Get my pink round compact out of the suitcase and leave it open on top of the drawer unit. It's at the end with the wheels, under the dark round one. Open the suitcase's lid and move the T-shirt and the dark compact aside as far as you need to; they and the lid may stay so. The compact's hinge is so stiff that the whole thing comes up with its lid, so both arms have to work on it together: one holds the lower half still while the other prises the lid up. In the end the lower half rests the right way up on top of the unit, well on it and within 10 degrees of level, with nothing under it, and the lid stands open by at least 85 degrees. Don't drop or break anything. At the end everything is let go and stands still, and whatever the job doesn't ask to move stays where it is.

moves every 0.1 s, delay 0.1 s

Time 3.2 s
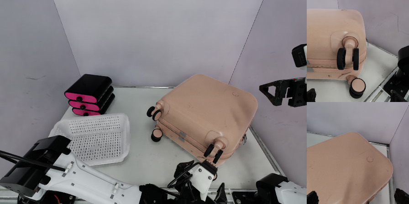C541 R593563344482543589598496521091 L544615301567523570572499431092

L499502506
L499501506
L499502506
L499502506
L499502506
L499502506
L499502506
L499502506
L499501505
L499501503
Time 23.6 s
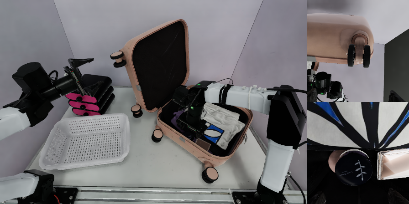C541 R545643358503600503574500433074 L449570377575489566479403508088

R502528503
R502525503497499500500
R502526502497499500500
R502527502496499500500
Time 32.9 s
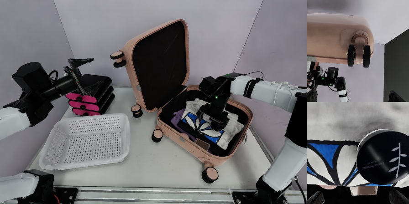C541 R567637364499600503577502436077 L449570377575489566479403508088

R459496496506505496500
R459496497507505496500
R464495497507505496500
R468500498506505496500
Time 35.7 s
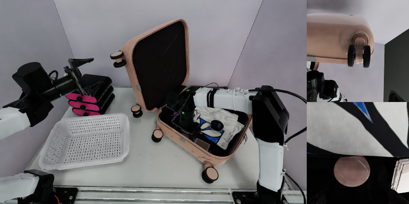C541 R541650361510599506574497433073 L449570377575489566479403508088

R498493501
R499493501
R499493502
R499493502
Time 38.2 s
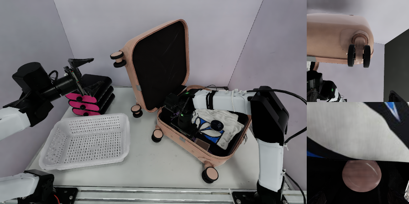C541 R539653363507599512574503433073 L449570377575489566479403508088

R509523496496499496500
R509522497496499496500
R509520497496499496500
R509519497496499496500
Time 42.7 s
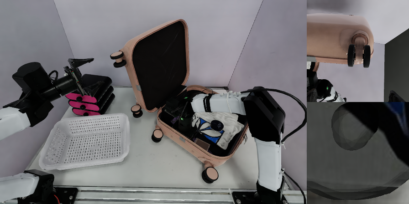C541 R541659363509599509574499433057 L449570377575489566480402506088

R499460499 L506508482529500524500
R500441498503500503500 L508510475537500532500
R500427498506500507500 L509508471543501536500
R503414495510500512500 L509509471546500538500
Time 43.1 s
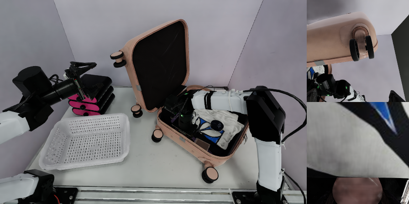C541 R541653363510599508574498433057 L451572372577489563501402482088

R504404493514500517500 L509513472546500540500
R494407492518499523500 L509518473545499541500
R484414490519498527500 L509520474545499541500
R464429488519495531500 L509521475545498541500
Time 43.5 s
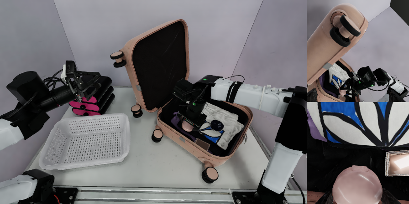C541 R542630362496598521573517434057 L454572363581490557532425442088

R448443486519494535500 L508523476544498542500
R436451487519493538500 L509523479544495541500
R430450489521493541500 L509524481545493541500
R428442492523493545500 L513526485546490539500
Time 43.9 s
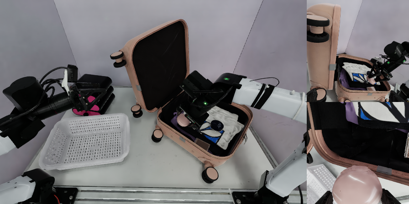C541 R532617356471589535570545444057 L458575354585495553550473417088

R427435492524494548500 L515527489546487538500
R429429491525494549500 L517526494547484536500
R429424490525494550500 L516522497549482535500
R433422490525494550500 L515516499552481532500
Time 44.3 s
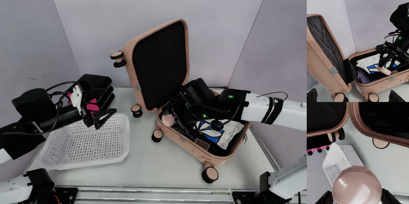C541 R514611351443568545555573459057 L466582346585499553551528419088

R438419491525495550500 L514510500554480530500
R451422494522496544500 L515507500554481529500
R462426496519498539500 L516506499554481528500
R476440500514499529500 L514501498553481526500
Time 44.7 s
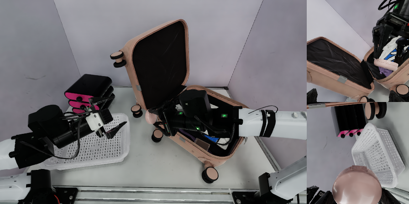C541 R498601347422538549530592476057 L475588341581496559541576450088

R486454501510500521500 L513498496552483524500
R492464500507500515500 L507492498543485518500
R494469499505499512500 L502487500535487512500
R495473498505499510500 L497486502522490505500
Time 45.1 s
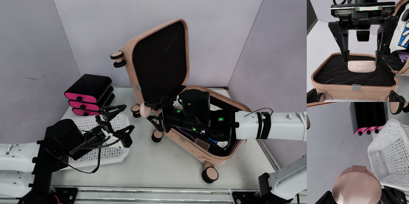C541 R494594348418524552517597482057 L482593339577490563519598493088

R495475498504499509500 L495489502513493502500
R495475497504499509500 L494493502506496500500
R495475497504499509500 L496498501503497499500
R495475498504499509500 L497500501
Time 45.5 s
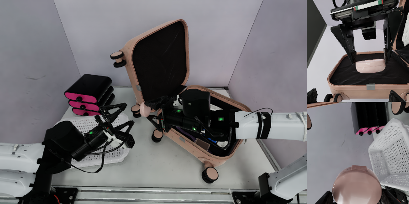C541 R494594348418524552517597482057 L482590339574483565515598509088

R495475497504499509500 L497501501
R495475497504498509500 L498502501
R495475497504498509500 L498503501
R495476497504498509500 L498504501
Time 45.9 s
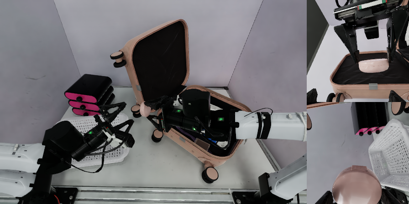C541 R494594348418524552517597482057 L481589340573481565516598511088

R495476497504498509500 L498504501
R495475497504498509500 L498505501
R495475497504498509500 L498504501
R495475497504498509500 L499504501
R495475497504498509500 L499502500
R495476497504498509500 L499502500
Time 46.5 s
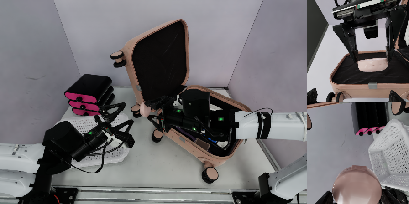C541 R494594348418523552516597482057 L481589340573481565516598511088

R495476497504498509500 L499502500
R496479497503498508500 L499502500
R496483496503498506500 L499502500
R496485496503498506500 L499502500
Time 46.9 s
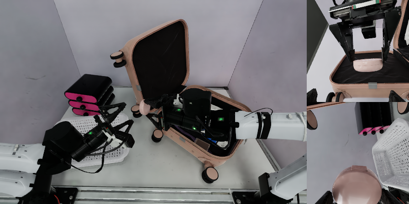C541 R494592348417520553513598483057 L481590340573481566516598511088

R497485496502498505500 L499502500
R497486497502499505500
R497487497502499504500
R497487497502499504500
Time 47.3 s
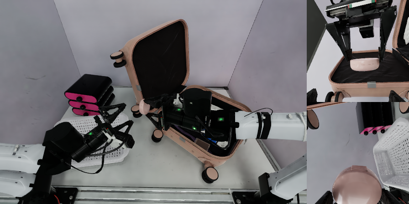C541 R494591348417519552512598484057 L481590340573482566515598511088

R497487497502499504500
R498487498502499504500
R498487498502499504500
R498487498502499504500
R498487498502499504500
R498487498502499504500 L503499503
R498488499502499504500 L507499506499501499500
R499490499502499503500 L515499512498501498500
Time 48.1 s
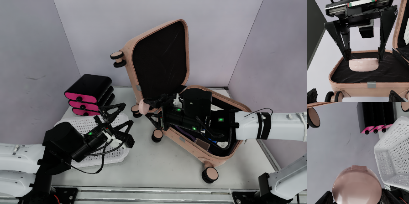C541 R493590347417518552511598484057 L481590340573481566516598510088

R499492500 L522497517498501497500
R500494500 L518491516499501496500
R500495499 L516481516500501494500
R500495499 L513476514501501492500
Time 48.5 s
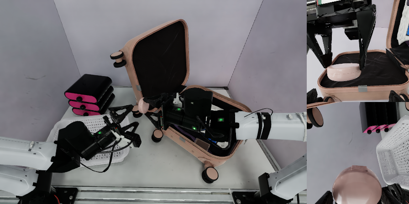C541 R493589347416516552510598485057 L486595343573486567513599506088

R500495499 L514477515501501493500
R500495499 L512483512501501495500
R500496499 L509484511501502496500
R500495499 L508483510502502496500
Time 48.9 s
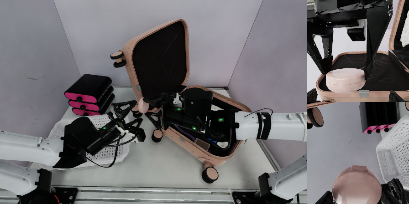C541 R493589347416516552510598485057 L489594347572485567516599505088

R500496499 L508483511502501496500
R500496499 L509484511502501496500
R500496499 L507485509502501497500
R500496499 L506484510502501497500
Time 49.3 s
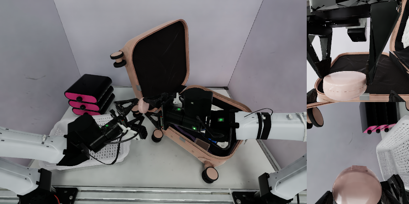C541 R493589347416516552510598485057 L490593349572484567517598505088

R500496499 L506483510502501497500
R500496499 L506484508502501497500
R500496500 L505487506502501497500
R500496500 L504488504
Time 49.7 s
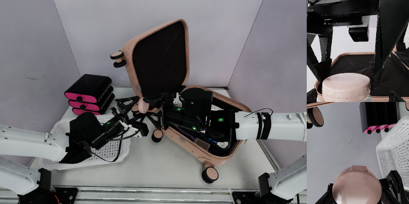C541 R493589347416516552510598486057 L491592350572483567518598505088

R500496500 L503487505
R500496500 L503488504
R500496500 L503488505
R500496500 L503488505
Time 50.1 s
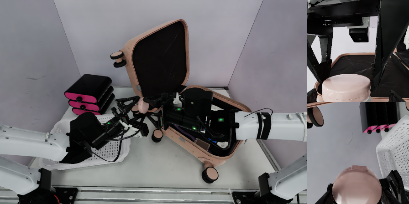C541 R493589347416516552510598486057 L491592350573483567518598505088

R500496500 L503489505
R500496500 L503488505
R500496500 L503488505
R501497500 L503488505
R501498500 L503488505
L503488505
L502488505
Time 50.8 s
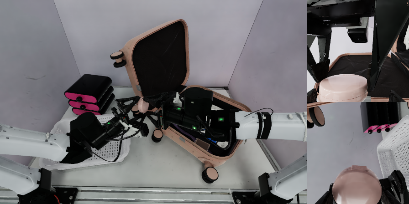C541 R493588347416515552509599486057 L492592350573483567518598505088

L503488505
L502489504
L502491503
L502492502
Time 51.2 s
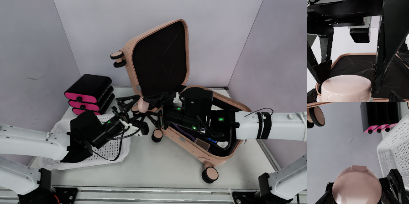C541 R493588347416515552509599486057 L492591351572482566519598506088

L502492503
L502492503
L502492503
L502492503
L502492503
L501493502
L501496501
hold
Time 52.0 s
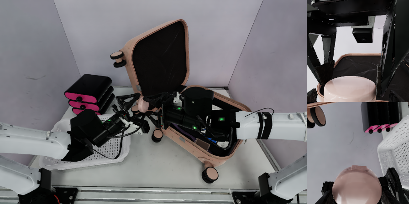C541 R493588347416515552509599486057 L492589352572481566520598506088

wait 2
L500497501500500500494
L501496502500500500494
L501496502500500501488
L501499502499500501492
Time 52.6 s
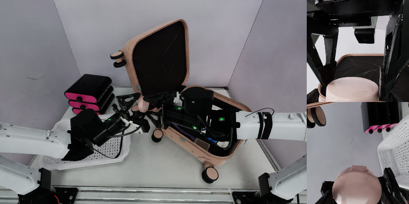C541 R493588347416515552509599486057 L492588352572479566521597507082

L500503501499500502488
L500505501499500502492
L500505501499500502488
L500504501499500502488
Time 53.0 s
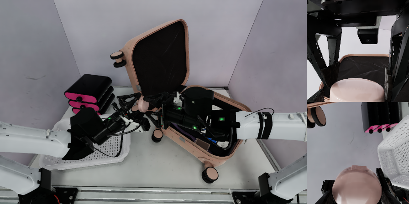C541 R493588347416515552509599486057 L493587352572479566522597507068

L500504501499500502488
R500503500 L499502500499499501488
R500504500 L499502500499499501488
R500504500 L499502501499499501494
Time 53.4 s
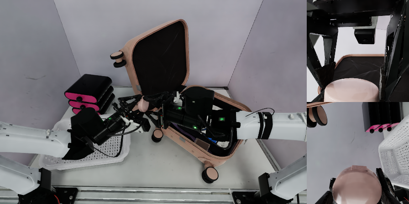C541 R493587347416514552508599487057 L493588352573480566521598507058

R500504500 L499502500499500501494
R500504500 L499502500499500501494
R500504500 L499502501499499501504
R500503500 L499502501
R500504500 L499502501
R500503500 L499502501
R500503500 L499502501
R500503500
R500503500
R500503500
R500503500
R500503500
R500503500
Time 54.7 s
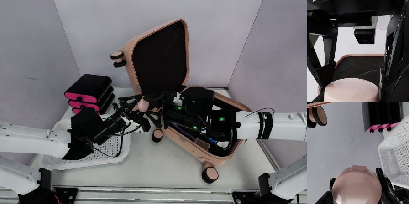C541 R493587347416514552508599486057 L493588352573480566521598506057

R500503500
R500503500
R500503500
R500503500
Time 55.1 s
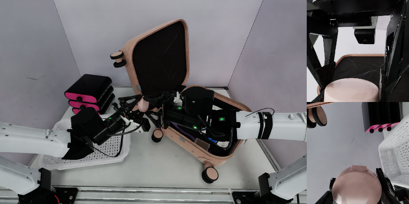C541 R493587347416514552508599486057 L493588352573481566520598506057

R499503500
R500503500
R500503500
R500503500
R500503500
R500503500
R500503500
R500503500
R500503500
R500502500499499498500 L499501500501501501500
R501502500498498498500 L499501500501503501500
R502502499497496497500 L500501500501506501500
R503501497495493495500 L500501500501509502500
R505501496493490494500 L501501500501513502500
R507501494490488493500 L502501499501517503500
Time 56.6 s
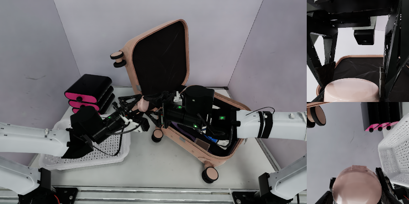C541 R493587348414516549509598485057 L493588353575482564520598505058

R509501492488486492500 L503501498501520503500
R509500490487485492500 L504501497501521503500
R510499490486483492500 L504500497501523503500
R511499489484483493500 L505499496501524503500
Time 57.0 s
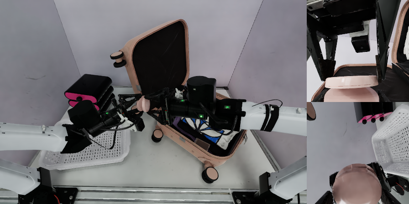C541 R495587347410525537518596478057 L493588353585484551517598503058

R511498488484482494500 L505499496501525504500
R511498488483482495500 L505500497500525503500
R510498489483482495500 L504500498500525503500
R509499491482482496500 L503500499500524502500
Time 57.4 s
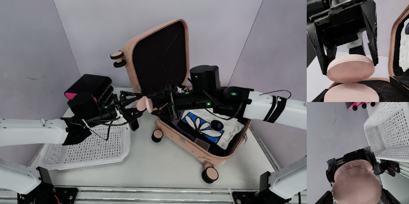C541 R498586345408533519527592470057 L494588352594487531513599501058

R508498490482481497500 L501500499500524502500
R508498489481480498500 L501500498500525503500
R507498488482480499500 L501499497500525503500
R506497487482480499500 L500498496501525502500
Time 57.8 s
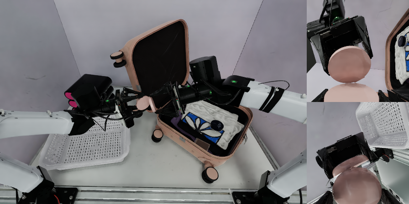C541 R501585346407537501535587464057 L495588353599491511509600498058

R506498485482480500500 L500499494501524502500
R505497484483480501500 L499498493501523502500
R504498484484481501500 L499498493501521501500
R504497484485482502500 L498497494501519501500
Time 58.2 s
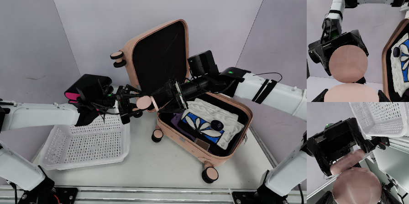C541 R502585346409537484540582459057 L495589353600494493506600496057

R502497485487485502500 L498497495501516500500
R501497486489488502500 L498497495501513500500
R500497488491491502500 L497496496502509499500
R500497491493493502500 L497496498502506499500
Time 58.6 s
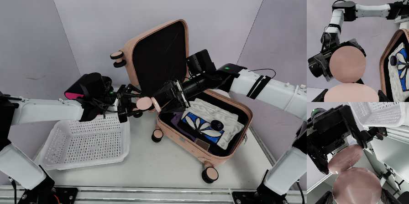C541 R504585344410535473544579457057 L495589352598496481503600495057

R500497492494494502500 L497496500502504499500
R499497493494495501500 L497495501502504498500
R499497493495495501500 L497495502502503498500
R499497493495495501500 L497495502502503498500
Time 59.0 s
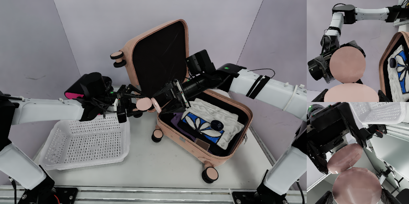C541 R504585344411535471544578457057 L495589351598496479503600494057

R499497494495495501500 L497496502502503498500
R499497494495496501500 L497496502502503498500
R499497494495496501500 L497496502502503498500
R499497494495496502500 L497496502501503498500
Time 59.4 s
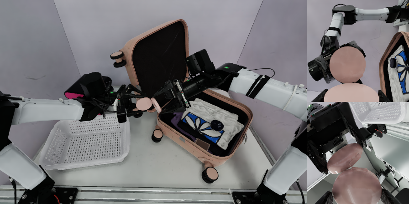C541 R504585343411535471545578457057 L495589351598496479503600495057

R499497494495496502500 L497496502501503498500
R499497494495496502500 L497496502
R499497494495496502500 L497496502
R499497495495496502500 L497495502
